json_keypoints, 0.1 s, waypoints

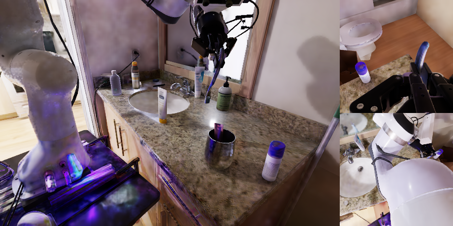R 341 -352 311, -54 -59 -59, -74 68 0, 12. Camera -87 -572 387, 66 61 -44, 68 -73 1
{"arm": {"points": [405.7, -281.2, 382.2, 352.2, -363.1, 310.9, 328.8, -341.6, 310.9]}}

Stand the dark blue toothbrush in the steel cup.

{"arm": {"points": [372.5, -323.2, 341.7, 305.0, -410.7, 294.0, 290.2, -397.0, 293.9]}}
